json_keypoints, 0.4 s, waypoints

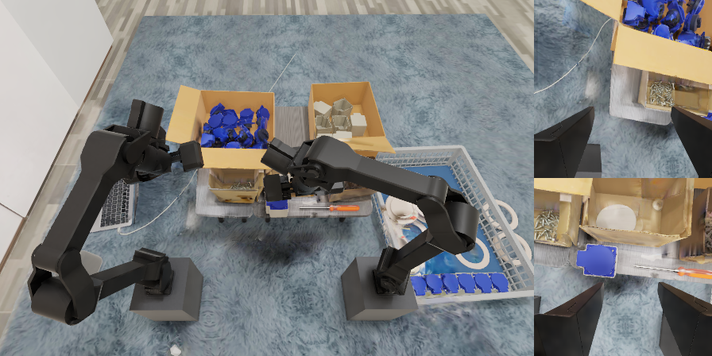R 191 -67 175, 36 3 -93, 13 -99 2, 47. L 227 246 228, 47 -13 -87, 12 -97 21, 69. Camera -197 15 822, 55 0 -84, 0 -100 0
{"right": {"points": [147.1, -71.0, 286.5, 186.6, -34.2, 174.2, 195.1, -100.8, 175.4]}, "left": {"points": [170.4, 261.7, 332.6, 232.0, 203.1, 237.0, 221.1, 289.0, 218.3]}}

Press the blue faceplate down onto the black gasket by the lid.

{"right": {"points": [141.1, -93.3, 298.5, 181.4, -56.2, 186.6, 190.3, -122.8, 187.8]}, "left": {"points": [170.1, 261.4, 332.5, 231.8, 203.1, 236.9, 220.8, 288.8, 218.4]}}
